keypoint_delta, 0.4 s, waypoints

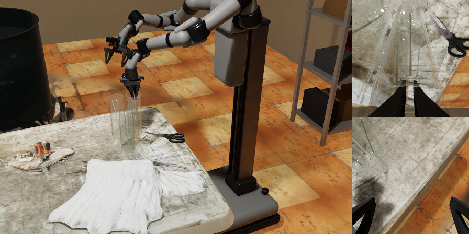R -303 845 2009, -31 77 -56, -88 0 48, 90. L -189 913 1774, 11 95 -28, 93 0 37, 9. Base. Camera 1120, 0 50 87, 100 0 0

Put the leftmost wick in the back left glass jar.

R500500500504500498496500502 L502500504494501497502501501 B500500500
